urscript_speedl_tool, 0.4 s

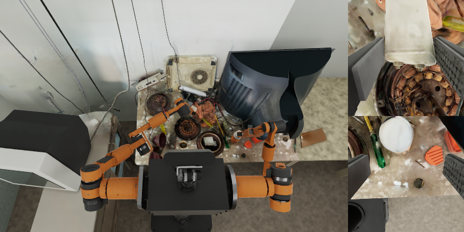R 447 1267 523, 0 97 26, 100 0 -2, 73. L 108 1320 730, 27 92 29, 80 -4 -60, 49. Camera 1460, -1 88 47, 100 1 0

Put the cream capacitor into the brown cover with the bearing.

speedl(in_tool([0.000, 0.000, 0.000, 0.00, 0.00, 0.00]), a=5) # right
rq_move(0) # right
speedl(in_tool([-0.039, 0.221, -0.015, -0.45, -0.06, 0.65]), a=5) # left
rq_move(100) # left
